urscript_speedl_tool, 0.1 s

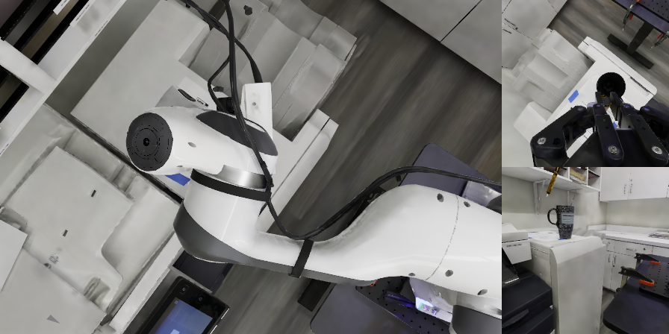R -12 903 164, 32 93 19, 6 18 -98, 17. Camera 1268, 0 99 12, 100 0 0

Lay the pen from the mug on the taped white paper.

speedl(in_tool([-0.046, -0.088, 0.065, -0.17, -0.67, -0.19]), a=5)
rq_move(255)
